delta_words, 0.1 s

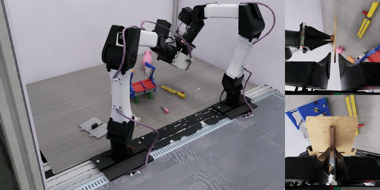R 170 558 1313, -54 83 -13, 81 56 16, 8. L 134 534 1259, 54 60 59, -46 80 -39, 20. Camera 745, 0 50 86, 100 0 0

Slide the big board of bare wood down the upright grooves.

R close 8 L right 0 tipaway 0 close 20
